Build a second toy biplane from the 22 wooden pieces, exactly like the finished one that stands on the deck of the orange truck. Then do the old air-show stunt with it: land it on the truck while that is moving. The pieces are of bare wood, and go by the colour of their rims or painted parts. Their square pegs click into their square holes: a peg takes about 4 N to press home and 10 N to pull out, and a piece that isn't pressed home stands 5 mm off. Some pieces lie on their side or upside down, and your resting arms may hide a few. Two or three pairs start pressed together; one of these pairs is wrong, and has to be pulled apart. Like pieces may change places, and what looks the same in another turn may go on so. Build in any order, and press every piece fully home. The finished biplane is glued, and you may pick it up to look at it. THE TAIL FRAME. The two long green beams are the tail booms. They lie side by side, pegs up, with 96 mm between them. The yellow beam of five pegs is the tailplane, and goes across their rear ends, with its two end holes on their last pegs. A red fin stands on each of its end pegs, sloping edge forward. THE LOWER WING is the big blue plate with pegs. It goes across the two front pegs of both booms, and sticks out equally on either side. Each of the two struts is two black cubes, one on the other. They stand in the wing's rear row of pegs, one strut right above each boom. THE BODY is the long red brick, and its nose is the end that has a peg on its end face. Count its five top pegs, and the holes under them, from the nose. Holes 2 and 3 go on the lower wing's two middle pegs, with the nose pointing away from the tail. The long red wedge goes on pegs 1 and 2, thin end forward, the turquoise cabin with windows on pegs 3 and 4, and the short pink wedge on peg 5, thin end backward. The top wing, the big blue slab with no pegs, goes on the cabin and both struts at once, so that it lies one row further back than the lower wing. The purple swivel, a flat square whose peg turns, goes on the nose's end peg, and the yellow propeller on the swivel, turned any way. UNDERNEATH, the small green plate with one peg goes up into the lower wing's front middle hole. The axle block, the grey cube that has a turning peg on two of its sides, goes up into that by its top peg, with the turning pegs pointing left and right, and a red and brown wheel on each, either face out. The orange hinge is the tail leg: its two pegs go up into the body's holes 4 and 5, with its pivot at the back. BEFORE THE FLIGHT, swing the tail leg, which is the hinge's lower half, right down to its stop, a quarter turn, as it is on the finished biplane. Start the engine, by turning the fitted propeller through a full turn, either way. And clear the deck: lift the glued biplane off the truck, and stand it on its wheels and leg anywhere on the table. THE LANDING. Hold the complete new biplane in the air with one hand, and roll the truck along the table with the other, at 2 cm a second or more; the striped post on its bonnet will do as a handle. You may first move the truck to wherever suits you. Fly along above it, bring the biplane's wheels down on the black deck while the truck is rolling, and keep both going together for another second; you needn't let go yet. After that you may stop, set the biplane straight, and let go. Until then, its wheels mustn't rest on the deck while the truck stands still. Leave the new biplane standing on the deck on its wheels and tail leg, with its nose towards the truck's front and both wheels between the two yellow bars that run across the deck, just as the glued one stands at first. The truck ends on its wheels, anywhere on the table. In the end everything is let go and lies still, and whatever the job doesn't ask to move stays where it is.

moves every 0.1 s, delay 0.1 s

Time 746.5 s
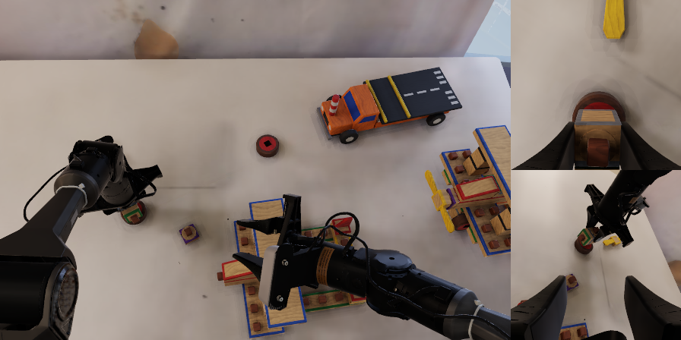C561 R493657305419544539510445583044 L434698339491598515587500549031

L500507501
L500506501
L500506500
L500506500
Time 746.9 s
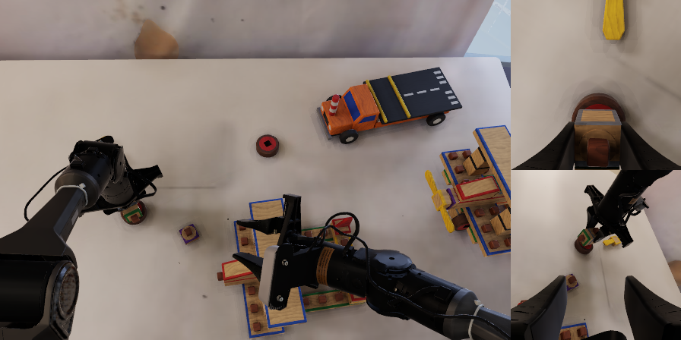C561 R493657305419544539510445583044 L434699340491598516587500549031

L501506500
L501506500
L501505500
L500505500
L500505500
L500499500
L500493500500500500490
L501490499499501498490
L502488498498503496490
L502488498498503496490
L501490499499501497490
L501493500501499499490
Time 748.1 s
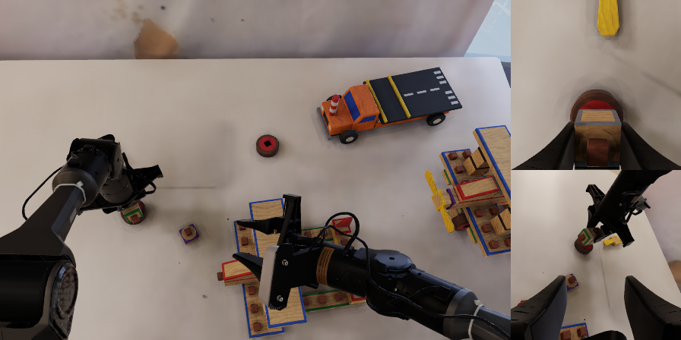C561 R493657305419544539510445583044 L434698339494599513589499545031

L501495501501498500490
L501496501
L501496502502498501490
L500496501
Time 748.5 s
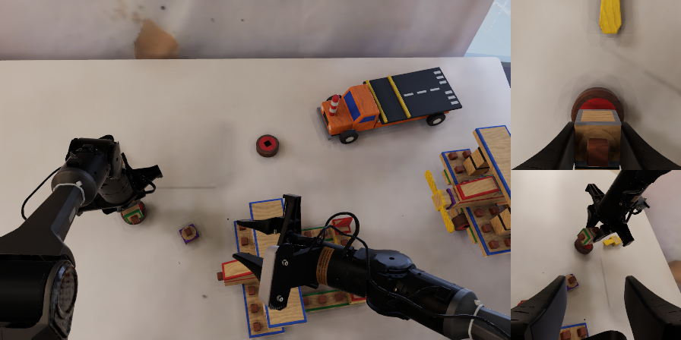C561 R493657305419544539510445583044 L434698339494599513588499547031

L500496501
L501497500
L501496500
L501496500
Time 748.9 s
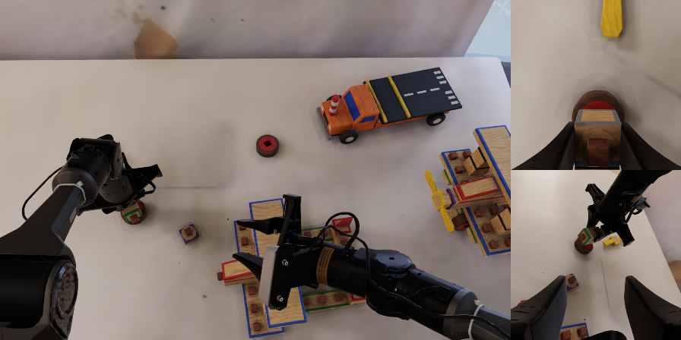C561 R493657305419544539510445583044 L434698339493599514588500548031

L501497500
L500497500
L500498499
hold
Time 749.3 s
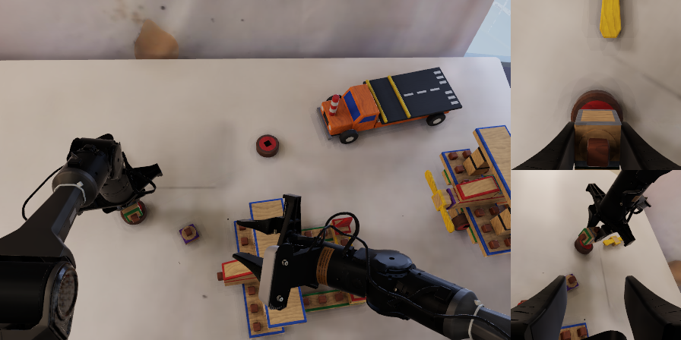C561 R493657305419544539510445583044 L434697339493599515588499548031

hold
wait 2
L501501499499498500490
L502502499499497500490
L502503499
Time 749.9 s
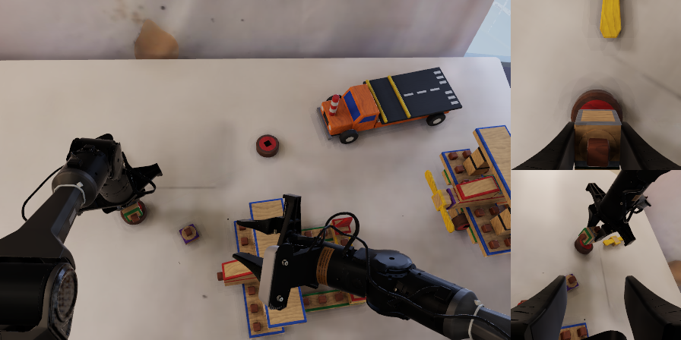C561 R493657305419544539510445583044 L434697339492599515587499549031

L501504500
L500504499
L500505499
L500505499
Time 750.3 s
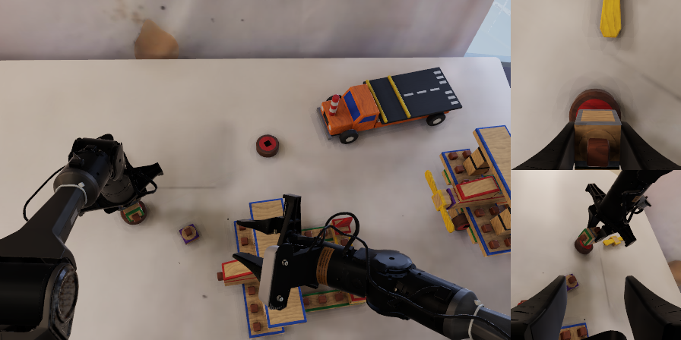C561 R493657305419544539510445583044 L435697339492599515586499550031

L500505500
L500504500
L500504500
L500505500
L500506500
L500506500
L500504501
L500504502
L500504503
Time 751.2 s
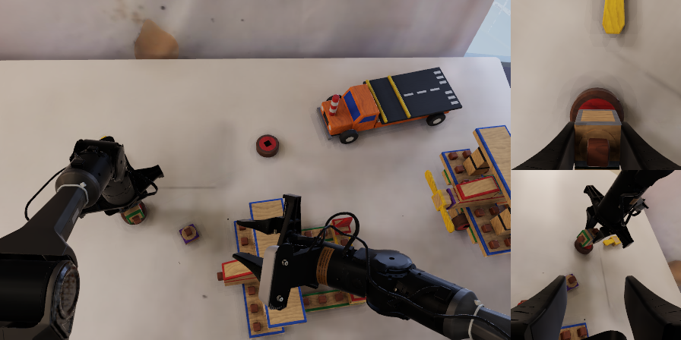C561 R493657305419544539510445583044 L435699339492599514586500550031

L500505503
L501506503
L501506503
L500505503
L500505503
L500505503
L500505503
L500505503
L500505503
L500505503
L500499501
L500493500
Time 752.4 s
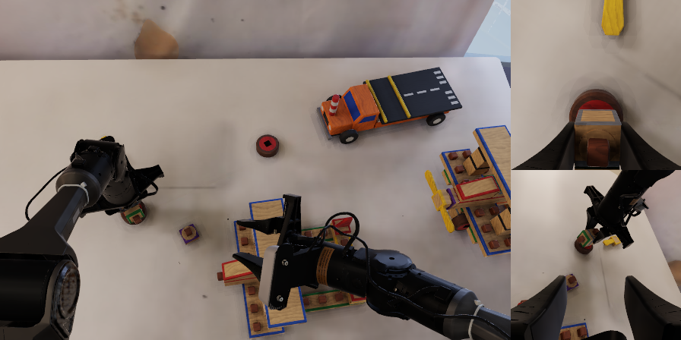C561 R493657305419544539510445583044 L435699339492599514586500550031

L499490499499501499490
L498488499499501497490
L498488500
L499490501
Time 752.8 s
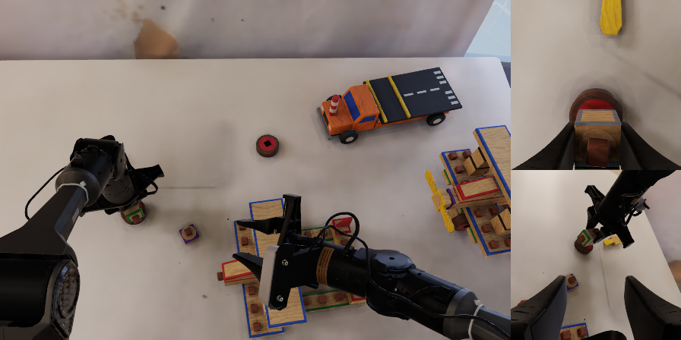C561 R493657305419544539510445583044 L435698339493599513587500549031

L499492502502499499490
L500494502502498500490
L500495502
L500496501501498501490
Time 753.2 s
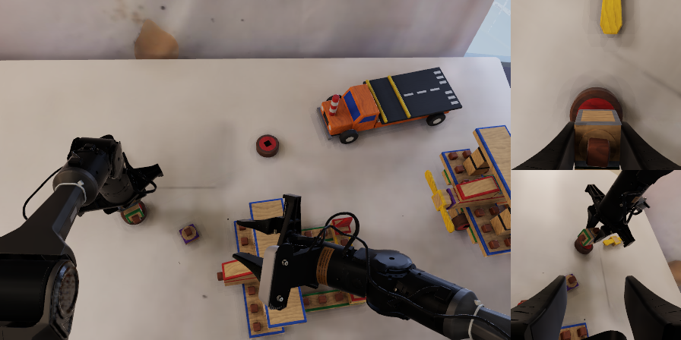C561 R493657305419544539510445583044 L435698339493599513587499549031

L499496501
L499496501
L500496501
L500496501
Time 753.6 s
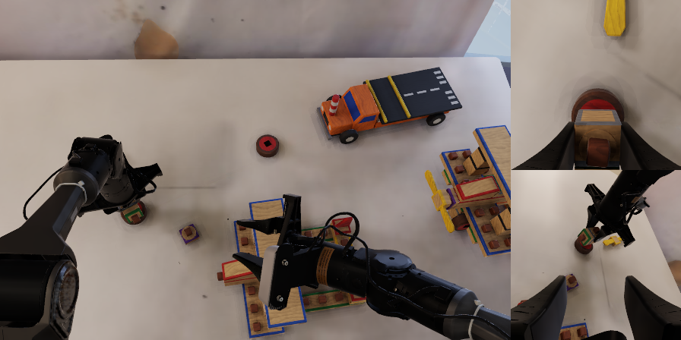C561 R493657305419544539510445583044 L434698339492599513586500551031

L500496501
L500497501
L500497501
L500498501
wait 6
L500500500501495499490
L501500500501491499490
L501500500500492500490
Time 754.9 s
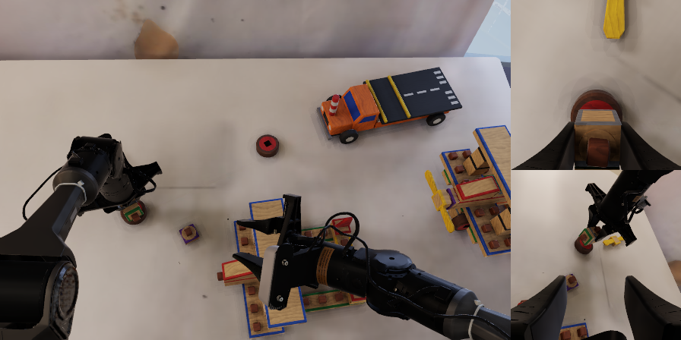C561 R493657305419544539510445583044 L434697339492599514585499553031

L501501499500495500490
L500502500
L500503499
L500504499
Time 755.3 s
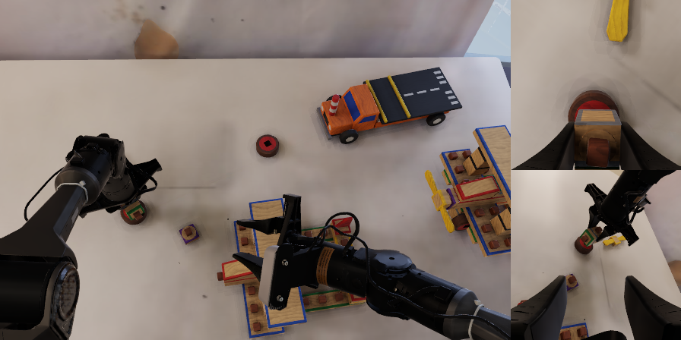C561 R493657305419544539510445583044 L435697340491599515582498558031

L500505499
L500506498
L500506498
L500506498
L500506498
L500506498
L500506499
L499506499
L500505499
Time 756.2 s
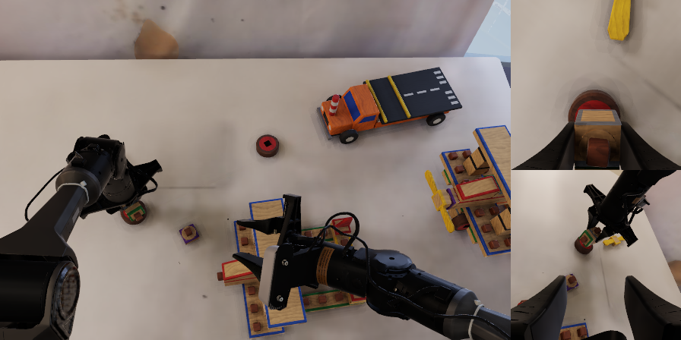C561 R493657305419544539510445583044 L435698340491599514581499558031

L500504500
L500503500
L500503501
L500503502
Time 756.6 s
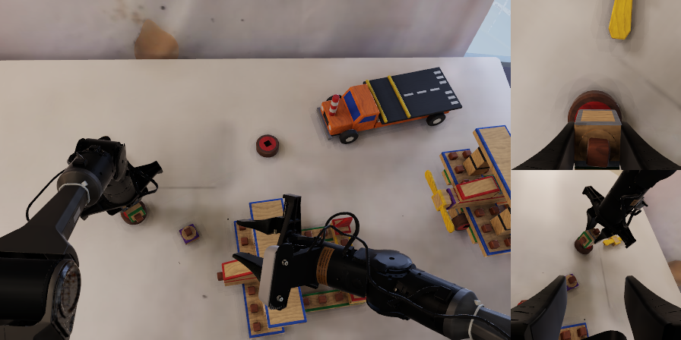C561 R493657305419544539510445583044 L435699340491599514581499558031

L500505502
L500506502
L500505501
L500505501
L500505500
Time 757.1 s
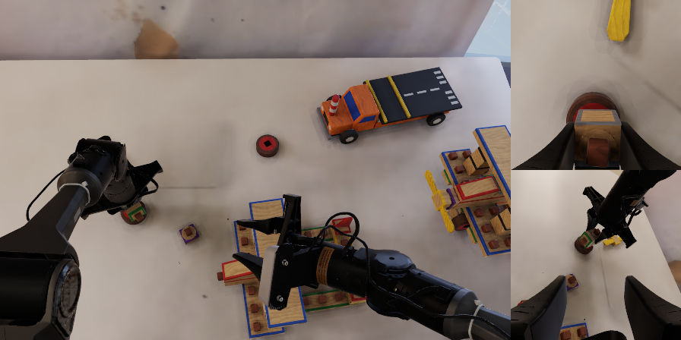C561 R493657305419544539510445583044 L435699340491598515582499558031

L500505500
L500505500
L500505500
L500505500
L500505500
L500499500
L500493500
L499490498499501499490
L497487496498502498490
L498488497499502498490
L499489498
L499491500
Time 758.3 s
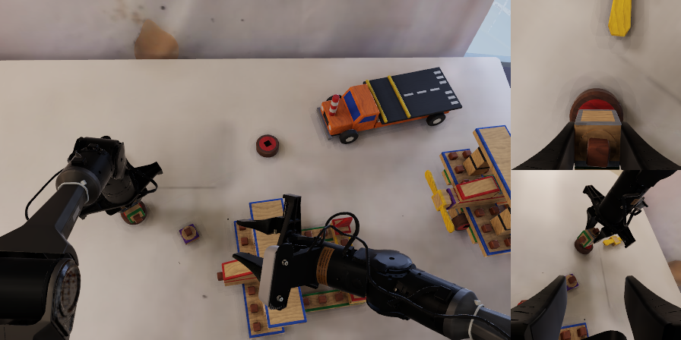C561 R493657305419544539510445583044 L435698339492599512583500556031

L500492501501498500490
L500493501
L500494501502498501490
L499494501
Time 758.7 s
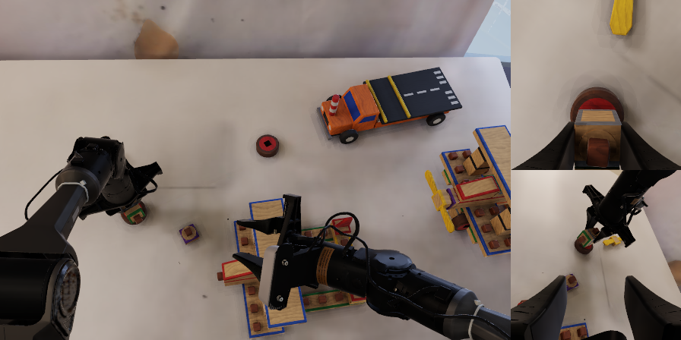C561 R493657305419544539510445583044 L435698339492599512582500557031

L499494502
L500494501
L500494501
L500494501
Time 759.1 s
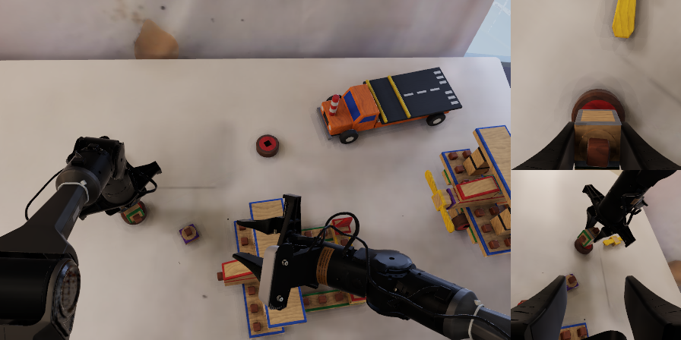C561 R493657305419544539510445583044 L434698339491599513582500558031

L500494501
L500495501
L500495501
L500496500
L500498500
hold
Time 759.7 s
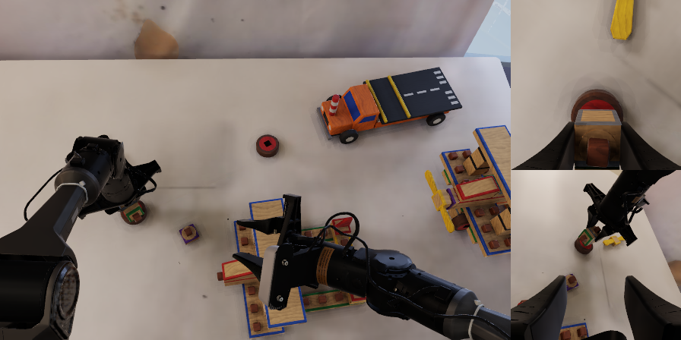C561 R493657305419544539510445583044 L434697339491599514582499558031

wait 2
L500501500
L500501501499498500490
L500503501
L500504501
L500505500
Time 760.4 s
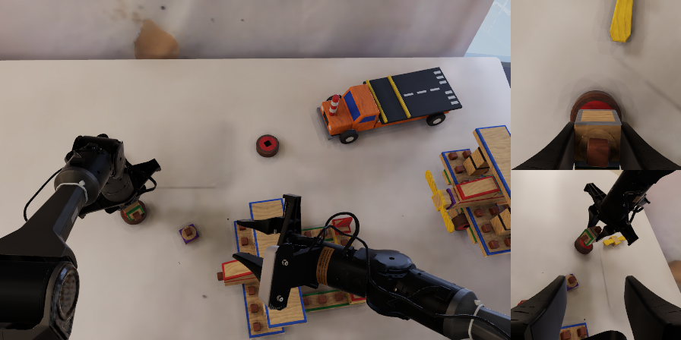C561 R493657305419544539510445583044 L434697340491599514581499559031

L500505500
L500505500
L501505500
L501504500
L500504500
L500504500
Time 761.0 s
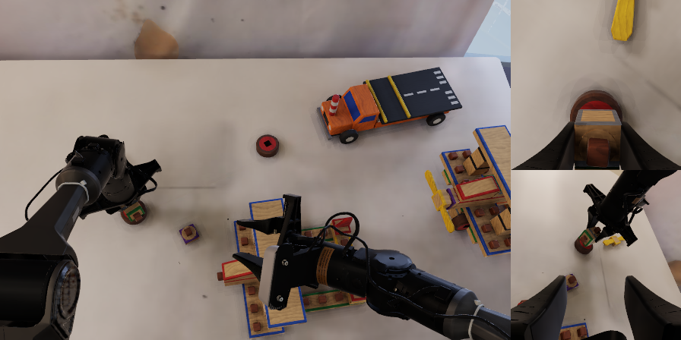C561 R493657305419544539510445583044 L434698339491599513581500559031

L500504500
L500503500
L500503501
L500503502
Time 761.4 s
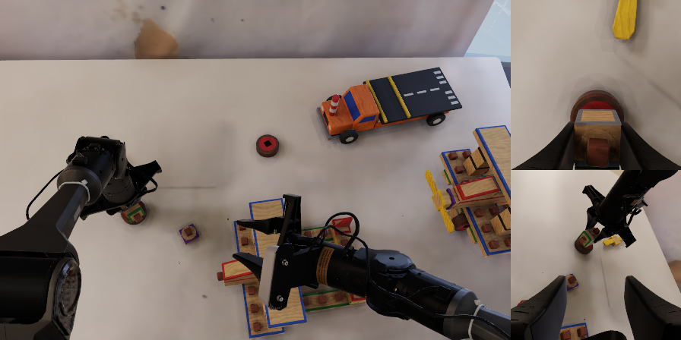C561 R493657305419544539510445583044 L434699339491599513581500559031

L500504502
L500504502
L500505502
L500504502
